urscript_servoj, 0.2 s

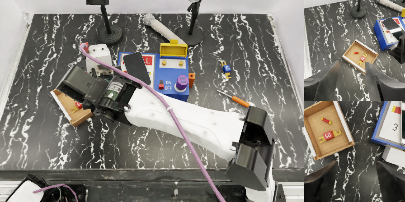R joints 65 120 109 -42 31 43, 277 145 172, 69 26 -68, 26 -96 -11, 64. L joints 54 59 88 -76 64 42, 213 361 381, 91 -28 -31, -29 -96 4, 42. Camera -2 1 717, 42 0 -91, 0 -100 0
servoj([1.1389, 2.0866, 1.9044, -0.7305, 0.5413, 0.7516]) # right
rq_move(75) # right
servoj([0.9508, 1.0362, 1.5389, -1.3312, 1.1218, 0.7273]) # left
rq_move(136) # left

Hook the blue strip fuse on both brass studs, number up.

servoj([1.0472, 1.9132, 1.7584, -0.9691, 0.6205, 1.0151]) # right
rq_move(74) # right
rq_move(135) # left
